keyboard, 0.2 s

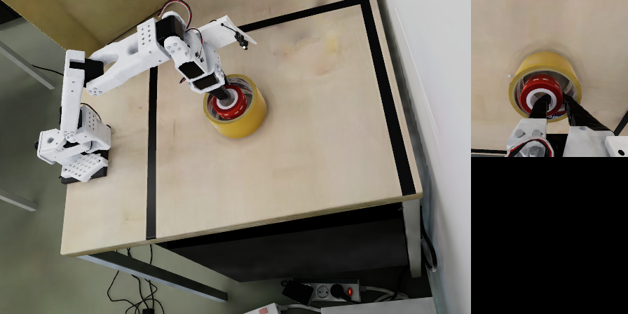R -227 571 386, 8 100 1, -15 0 99, 14. Camera 631, -32 85 41, 94 35 0

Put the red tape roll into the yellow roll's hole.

> f12 j1 x14
